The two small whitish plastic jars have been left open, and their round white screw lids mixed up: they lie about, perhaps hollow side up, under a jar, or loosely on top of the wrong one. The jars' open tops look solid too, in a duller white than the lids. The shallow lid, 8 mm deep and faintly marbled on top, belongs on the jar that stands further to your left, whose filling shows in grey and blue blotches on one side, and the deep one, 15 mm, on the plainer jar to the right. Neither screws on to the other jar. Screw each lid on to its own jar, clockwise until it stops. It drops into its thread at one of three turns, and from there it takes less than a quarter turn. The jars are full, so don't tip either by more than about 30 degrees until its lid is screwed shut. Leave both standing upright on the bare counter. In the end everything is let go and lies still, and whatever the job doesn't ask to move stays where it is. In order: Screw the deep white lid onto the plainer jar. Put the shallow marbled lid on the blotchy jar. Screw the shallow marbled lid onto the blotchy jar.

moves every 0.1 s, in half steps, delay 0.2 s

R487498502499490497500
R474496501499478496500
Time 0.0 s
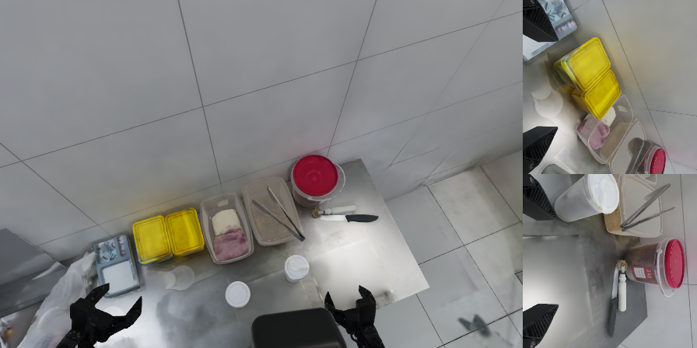C563 R570811298486560579598500518103e593736170 L405778292529560575594498465103e444758185

R443490505499456491500e595502542
R421488506498438487500e620508568
R407482510499426485500
R406482507500424483500
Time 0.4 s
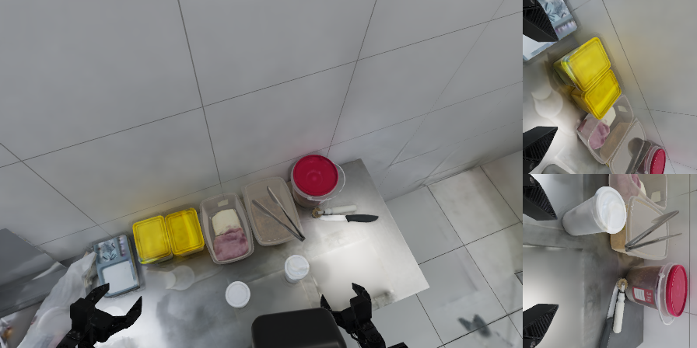C563 R560811298467563570589495545103e606737179 L405778292529560575594498465103e444758185

R406480507502424484500
R406482507500424483500
R408482508500424483500
R407478510502424482500
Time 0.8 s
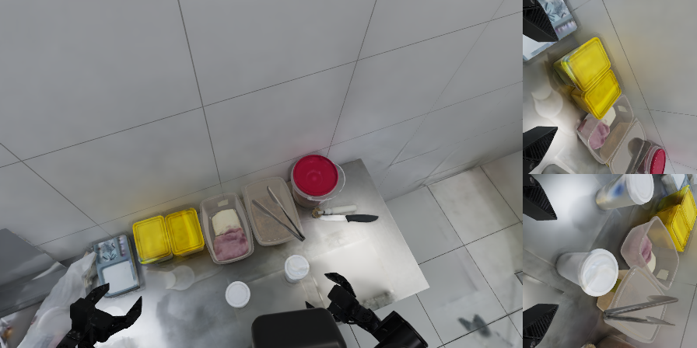C563 R540809296443571542550490586103e624742204 L405778292529560575594498465103e444758185

R411482507503426480500
R409480506503426480500
R409480506506426477500
R407480505507426475500
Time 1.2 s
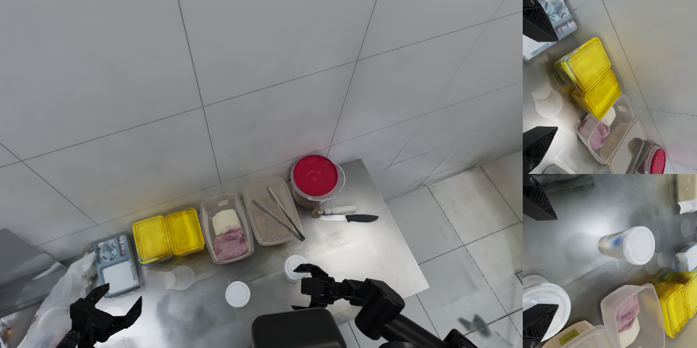C563 R522807294440580506496489599103e624748239 L405778292529560575594498465103e444758185

R407482499508428471500
R409484500513430469500
R408484495518432466500
R412486497523436464500
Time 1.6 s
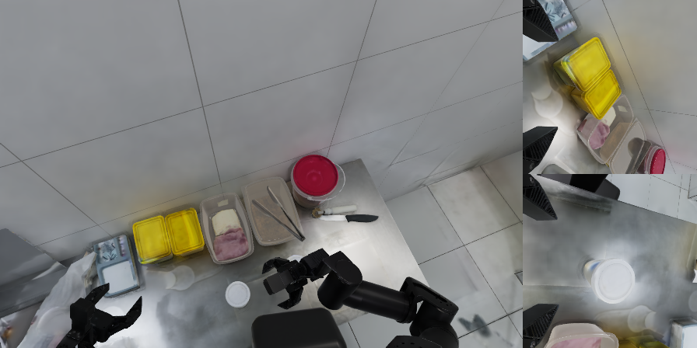C563 R504805292461591483444492583103e605749270 L405778292529560575594498465103e444758185

R417486496530442464500
R423486496535446466500
R444490495528460476500e393428558
R465494498520476486500e428436541
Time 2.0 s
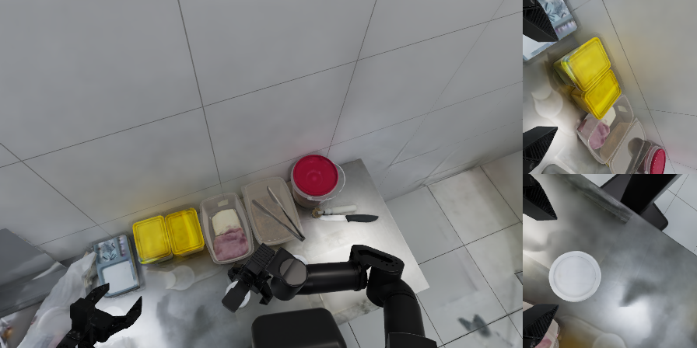C563 R488802291493599492414498551103e579742290 L405778292529560575594498465103e444758185

R488496511513490492500
R497498503505496498500
hold
hold
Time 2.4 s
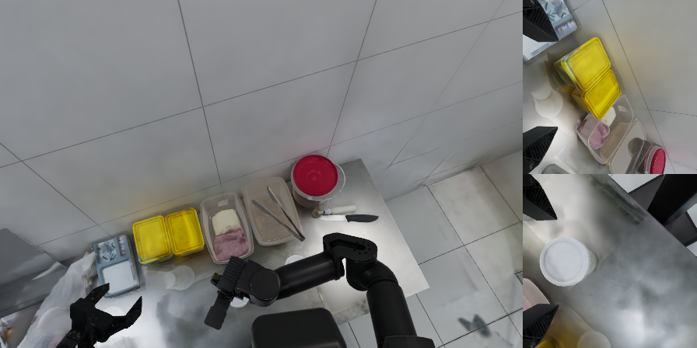C563 R483801291499600500409500542103e567734296 L405778292529560575594498465103e444758185

hold
R500520500
R500538500
R504552499
R504554499e499508496
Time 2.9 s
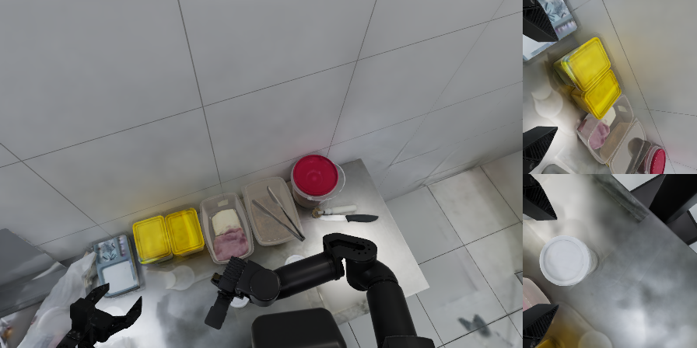C563 R483804291499600500409499542103e567734296 L405778292529560575594498465103e444758185

R505540498e498502499
R504522499
R500508500500500500467
R498502499500500500467
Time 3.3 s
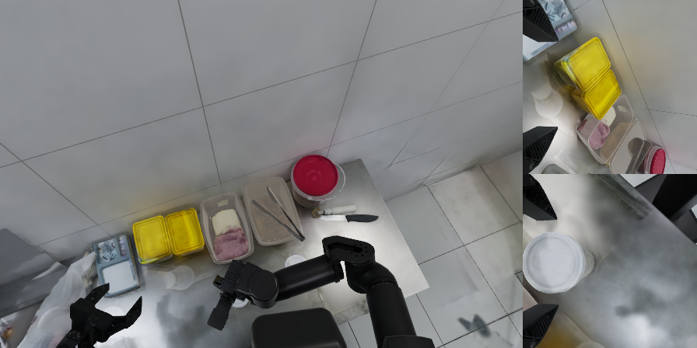C563 R484812291500600500409499542103e567736295 L405778292529560575594498465103e444758185

R499502497500500500472
R499502497500500500487
R499502497500498500489
R499502497500498500489
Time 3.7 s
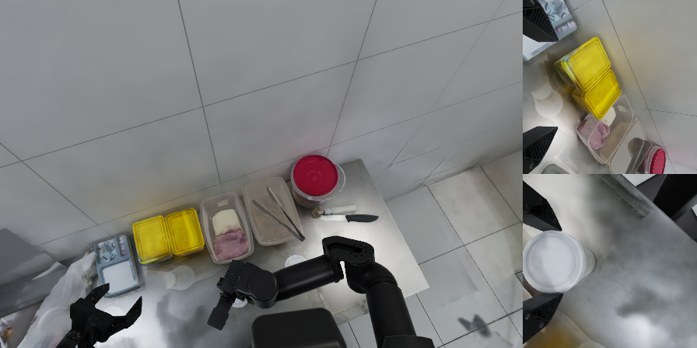C563 R484813291500600500409499542082e567736295 L405778292529560575594498465103e444758185

R501502498500500500489
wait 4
R500494500 L517504506499510497500
R500486500 L534508512498520495500
R503468503500498500490 L570516525494542494500
R507454511503496499490 L598524535492560493500e406476520
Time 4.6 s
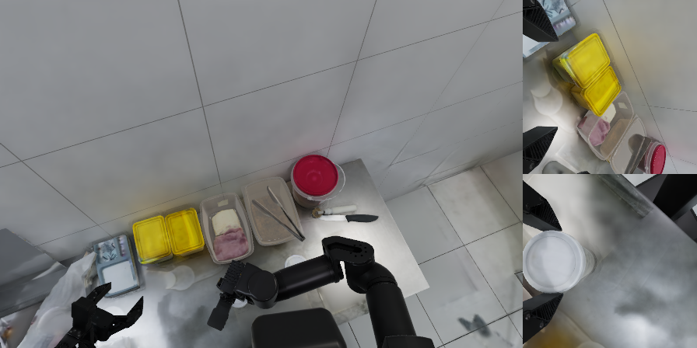C563 R484812291500600500409500541082e567735296 L409779293535560572591496459103e439757186

R525452536511484498490 L614526538489566496500e394472535
R544456556518474496490 L617532530485564501500
R566462578524466492490e554426534 L623526530487562506500
R578468587529458489490e563418531 L624524529488560511500
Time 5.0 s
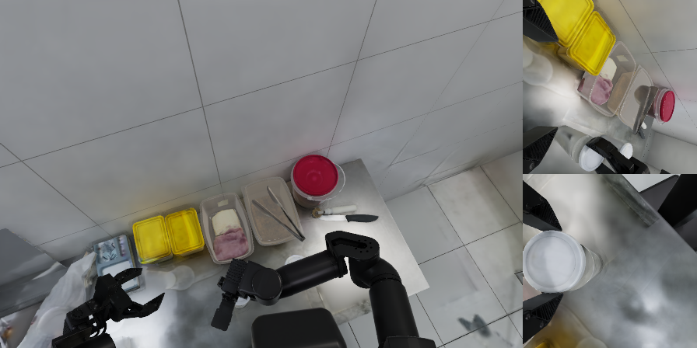C563 R488804295501600506405499530082e572728299 L431784299564563545565488425103e423754193

R585466596530456492490 L624522527490558516500
R586466592528458493490 L622522526493554521500
R584466587524464493490 L617518524498550525500e444474624
R581468577518466496490 L611512522502546524500e462478631
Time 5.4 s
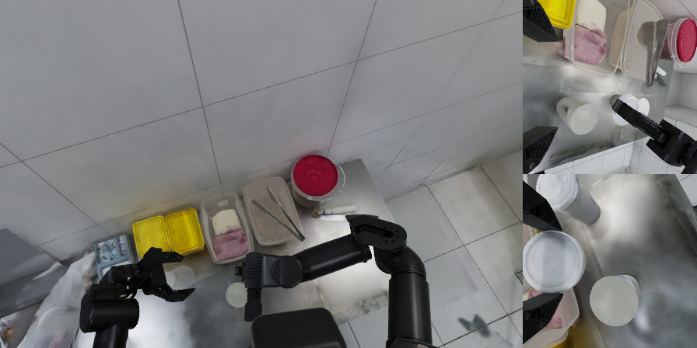C563 R504799312501597526400501498082e586714302 L457791304568572512531485406103e409750212

R578466574516468497490 L605510520506542525500
R580466573513472498490 L605508522508542526500
R581464571509474499490e576456470 L611504522510542527500
R586462568505474498490e571460466 L616504526512540527500
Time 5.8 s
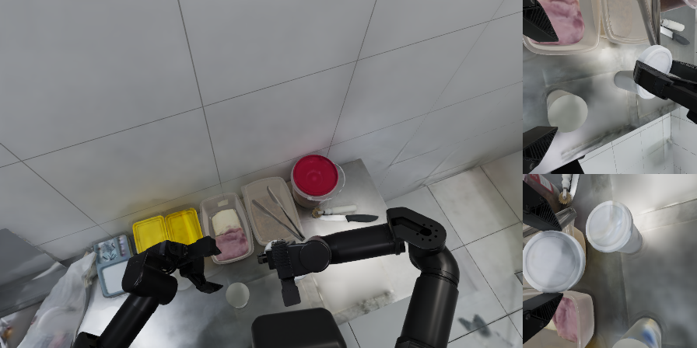C563 R519794325494593535404504472082e602703300 L479795306554584493503489401103e406748238

R590454570497478497490 L628504522515542529500
R596450570491482497490 L632504521517544529500
R596446564479490493490 L634504517518546532500e611464647
R597448551469494487490 L631504519522542533500e627446638
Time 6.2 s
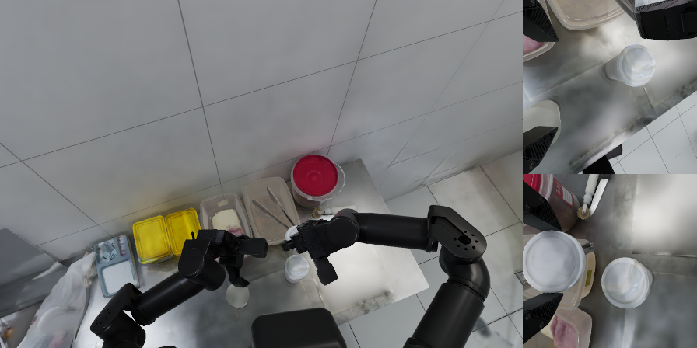C563 R537787336489595529412504454082e611694296 L503799309532594487476495403103e421747265

R578450538463502485490 L621502519525540532500
R566458523460510482490e416478540 L612502514521538531500
R545472516469510485490e420492533 L583500510515526522500
R527482514481508489490 L559498508512518515500e577450540
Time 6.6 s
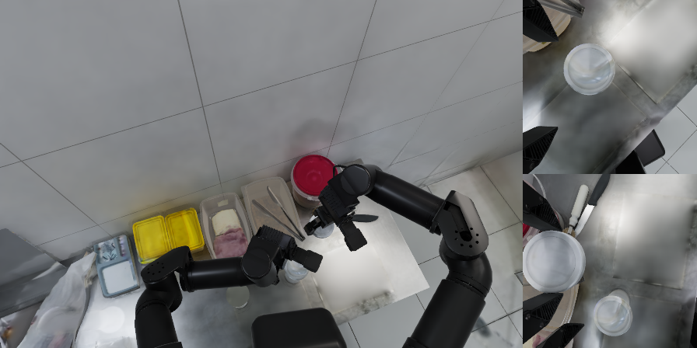C563 R554779340499600499412499453082e604686298 L526801312506600495451499413103e444740286

R513492507490504492490 L528500506506508508500e536462525
R504494508 L507494511505504504500
R501496504 L500498506
R501496504
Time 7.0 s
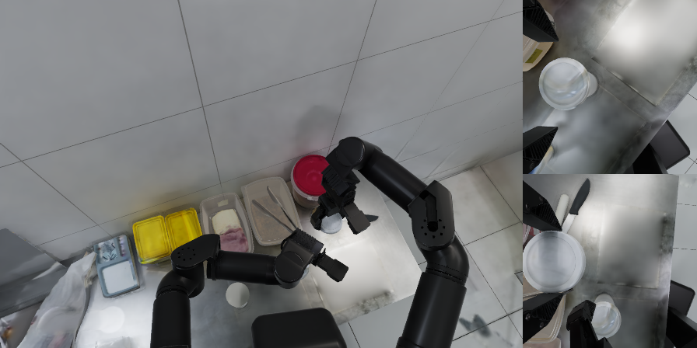C563 R558777341504599489410499456082e594685302 L534801313500600500444500417103e456734293

R499496504
R499496504
R499496502
R499496502
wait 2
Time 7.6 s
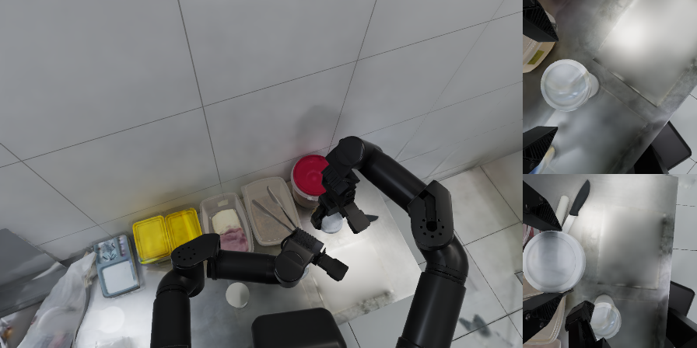C563 R558777342505599489410500456082e594685302 L534801313500600500444500417103e457734293

hold
L500518500
L498538499
L496552494
L496556494
L496542494e499506496
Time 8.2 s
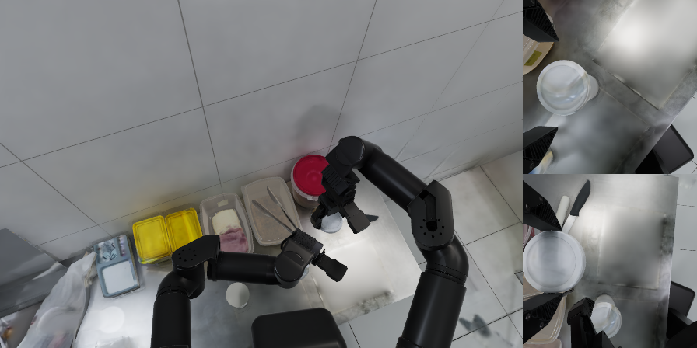C563 R558777342505599489410500456082e594685302 L534807314500600501444501417103e457736292

L496526494e497498501
L497506503500498500468
L499500502500498500468
L500500500500500500474
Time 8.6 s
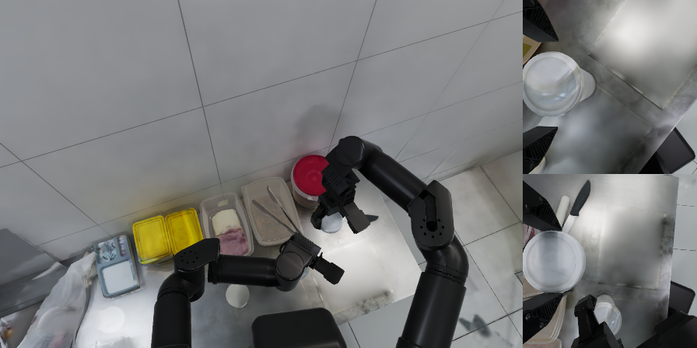C563 R558777342505599489410500456082e594685302 L534813313500600500444500417099e457738291

L498500499500500500489
L498502499500500500489
L498502499500500500489
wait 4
R497500497496508499490 L500492500
R494500492493518495490 L500482500
R495502485485534488490 L492464497
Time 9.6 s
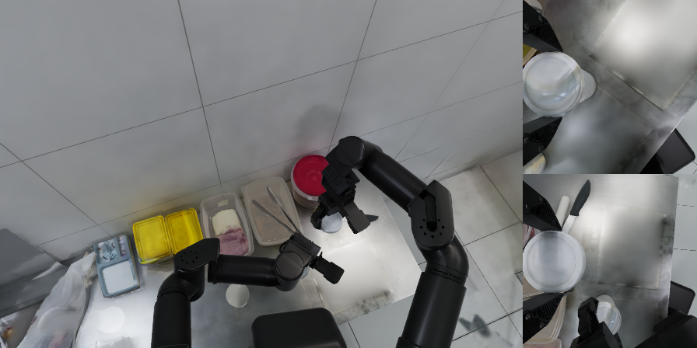C563 R557776341503599488409498458082e592684303 L533812313500600500444500417084e456737291

R493500478478550484490 L482452496
R493512476480556478490 L446460490503504499490
R492522468482560479490 L412470480503508499490
R477538450488558485490e526472488 L383484470500508500490e381468488
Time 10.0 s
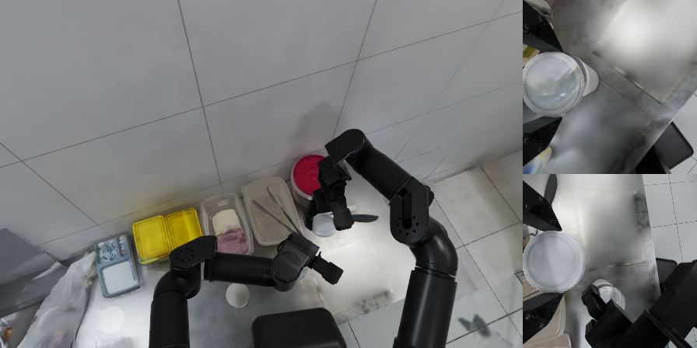C563 R551776337503596473400501492082e587681303 L529805311500600500443500418084e449734291

R468550440497554490490e540466482 L376488467500508500490e373464475
R449558427511540500490 L371492469502508501490
R449566427523528500490 L371500468502508501490
R458566428533514497490 L372504466499508502490
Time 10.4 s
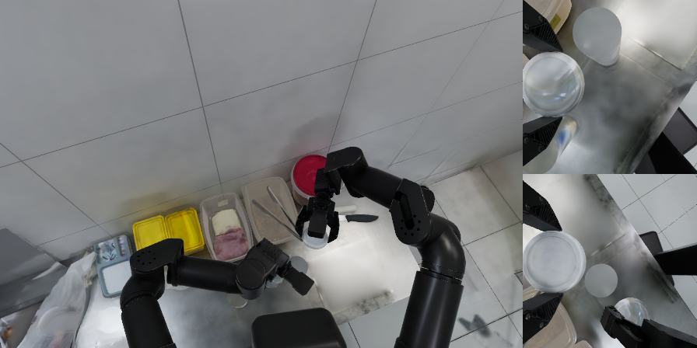C563 R543787327497596472405506532082e589675301 L505803303501600500437500422084e426728286

R463568432537502492490e480480497 L375506464499506502490
R472550446526496492490e483506505 L407506476
R472534454516496497490 L436504482500502500490
R486518480509498499490 L473500493
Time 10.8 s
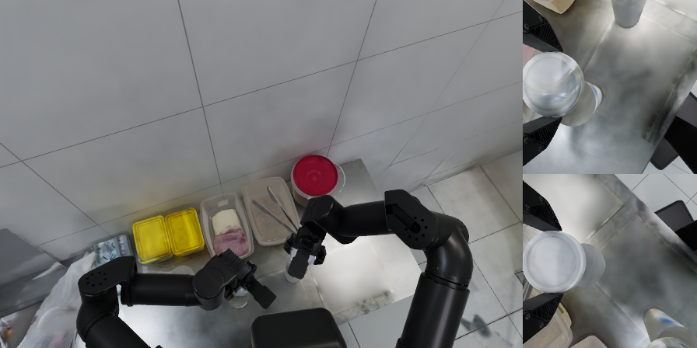C563 R535800315499600496408501539082e587668299 L482804297500600500433500425084e406723273

R495506485e501508503 L490500499
hold
hold
hold
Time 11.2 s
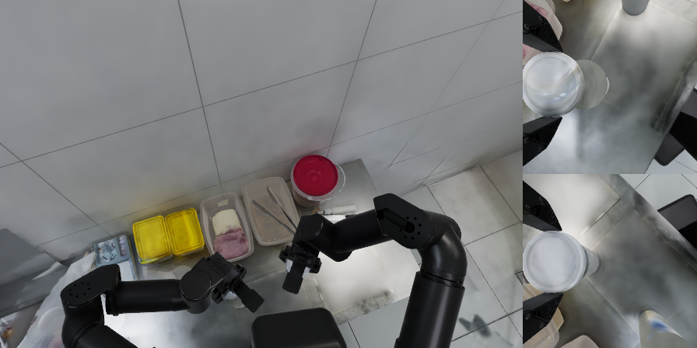C563 R534802313500600500408500539082e585669300 L478804296500600500433500426084e401721268

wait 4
L506506494500500500506
L513514488
L523526476
L530532470
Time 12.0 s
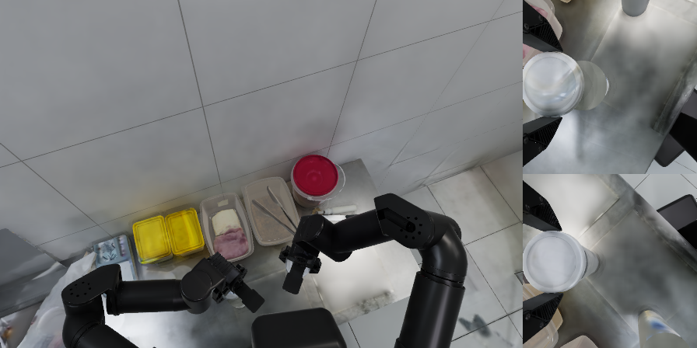C563 R534802313499600500408500539082e585669300 L479805295500600501433500426084e402722269

L522532474
L512528483
L503524492
L499522496
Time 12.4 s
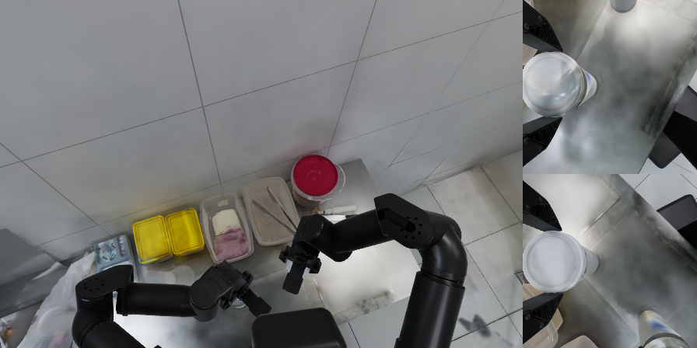C563 R534802313499600500408500539082e585669300 L484811291500600500432501426084e405726271

L499518497
L499514497
L500508500
L498504499
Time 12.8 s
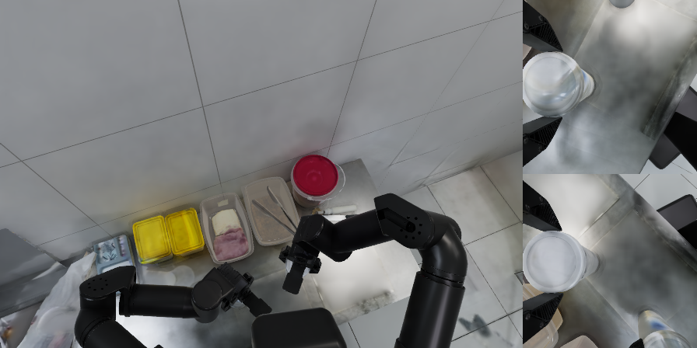C563 R534802313499600500408500539082e585669300 L484814291500600500433500426084e406728271

hold
hold
L498502499499500502519
L498502499499500502519
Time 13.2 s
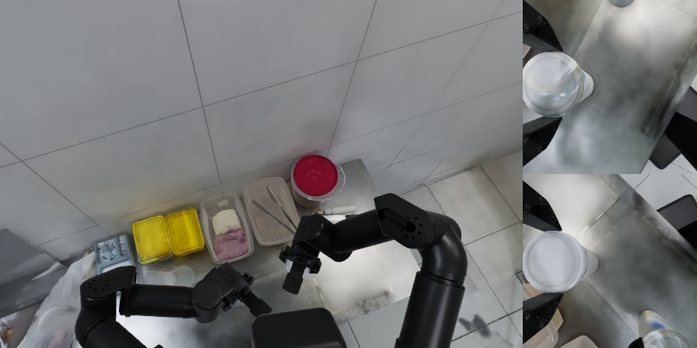C563 R534802313499600500408500539082e585669300 L484815291500600500432500426084e406728271

L503484499500498500515
L504468499499498497506
L530458498491488484500
L551456495482476473500
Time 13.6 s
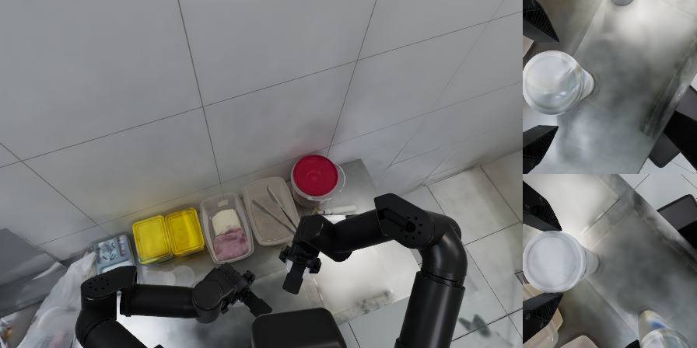C563 R534802313499600500408500539082e585669300 L484812290501600499433500426103e406728270

L579476492475462457500
L596498487470454447500
L596512485471450445500
L595516483473448444500
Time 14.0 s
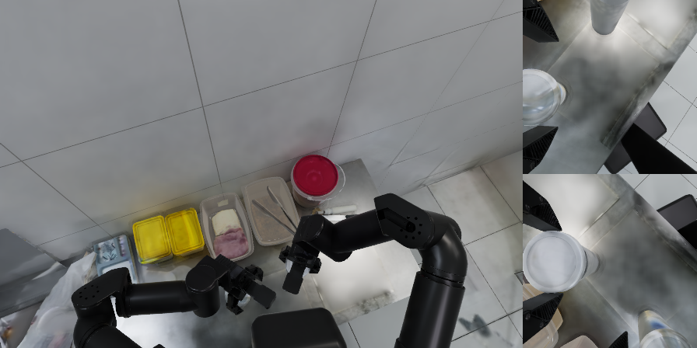C563 R534802313499600500408500539082e585669300 L501806289532594486453503412103e404732264

L592520479479446444500e499568396
L588526480485442446500e504568385
L584532472489440447500
L581532475494438451500
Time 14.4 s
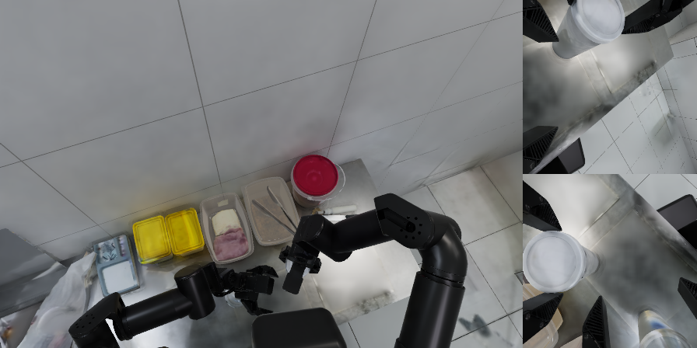C563 R534802313499600500408500539082e585669300 L521808289572569499494505400103e405744247

L567538479498436457500
L556540486501432462500
L532548499503428473500
L517548506503426480500e606554385
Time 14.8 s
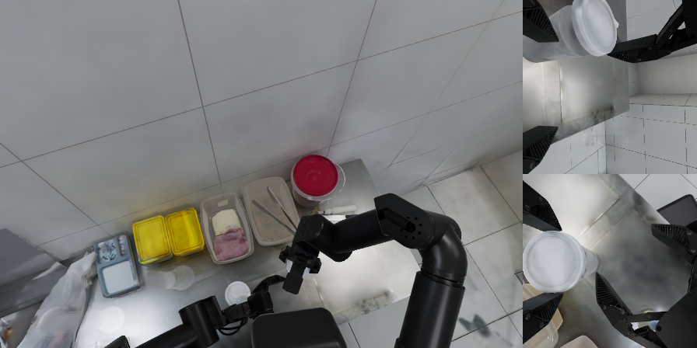C563 R534802313499600500408500539082e585669300 L535812292581541541544504410103e413755225

L489550519500428487500e610542399
L465552532496426494500
L466538530496446499500
L483522519496468499500
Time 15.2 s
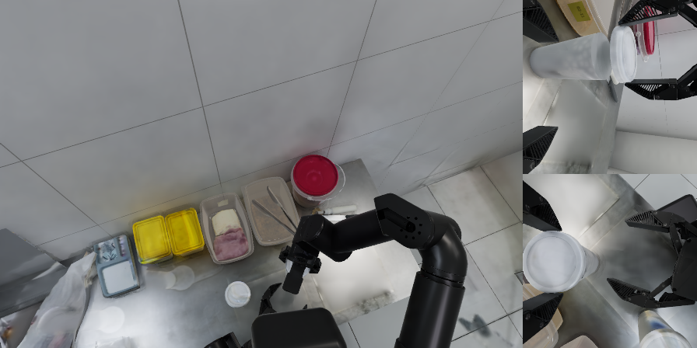C563 R534802313499600500408500539082e585669300 L530823299547533582587501450103e431764207

L489510513498484499500
hold
hold
hold
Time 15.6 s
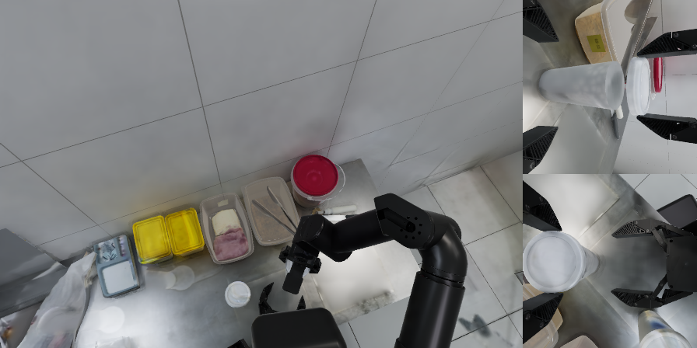C563 R534802313499600500408500539082e585669300 L528825301538534586591500460103e439766204

hold
L508508520
L518516540
L530522572
L540530592
L530520576
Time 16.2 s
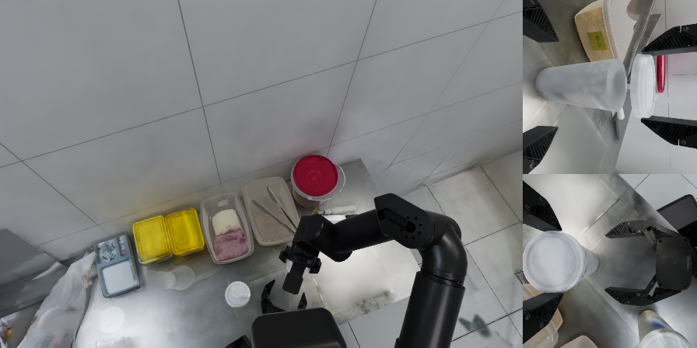C563 R534802313499600500408500539082e585669300 L532829307538535586591500459103e444768208

L520506552
L510502525500502500460
L505498510500500500460
L501498504500500500460
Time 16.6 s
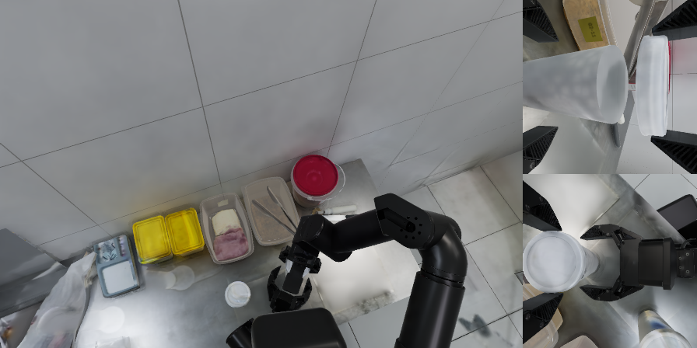C563 R534802313499600500408500539082e585669300 L536832318538535586591500459097e451771215

L501498503501500498470
L501500503502500501483
L501498503502500501483
L501498503500500500483
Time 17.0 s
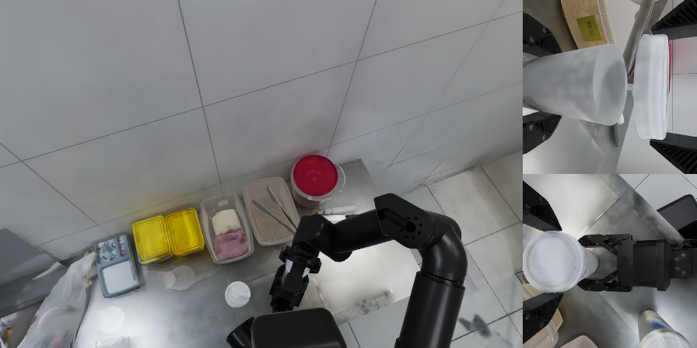C563 R534802313499600500408500539082e585669300 L536832318538534586591500460067e451771216

hold
hold
hold
hold
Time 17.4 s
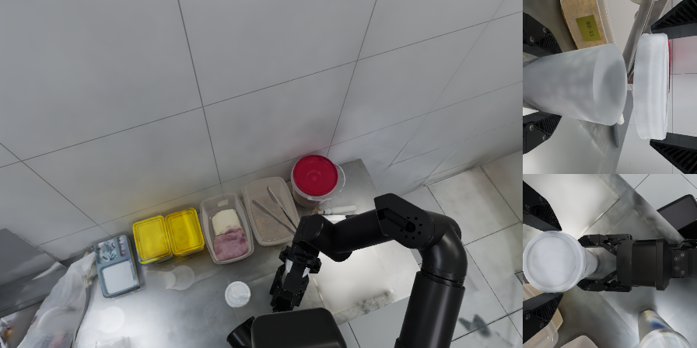C563 R534802313499600500408500539082e585670300 L536832318538535586592500460067e451771216

R500510500500500500506
R499520502
R499530504
R501536503e513544511
R504532501e520546509
R498524495
